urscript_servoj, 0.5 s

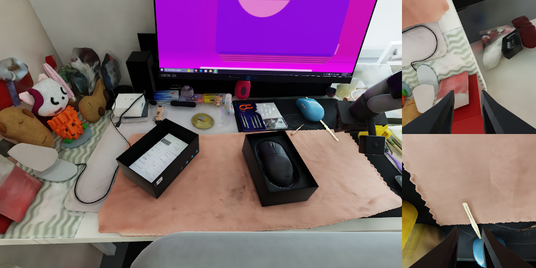R joints -50 81 -49 -110 -63 -50 -40, 468 -339 47, 31 -9 -95, 11 99 -5, 25. L joints -102 131 -82 -129 6 -30 -94, 191 372 223, 1 0 -100, -94 34 -1, 28. Torso joints 440. Base. Camera 64 59 444, 69 0 -72, 0 -100 0
servoj([-0.8759, 1.4123, -0.8545, -1.9204, -1.0995, -0.8752, -0.6945]) # right
rq_move(186) # right
servoj([-1.7884, 2.2846, -1.4361, -2.2516, 0.0974, -0.5186, -1.6469]) # left
rq_move(175) # left
set_torso([0.440])
set_base([0.000, 0.000, 0.0000])

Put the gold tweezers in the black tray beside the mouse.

servoj([-0.8214, 1.3614, -0.8517, -1.8729, -1.1748, -0.8482, -0.6642]) # right
rq_move(172) # left
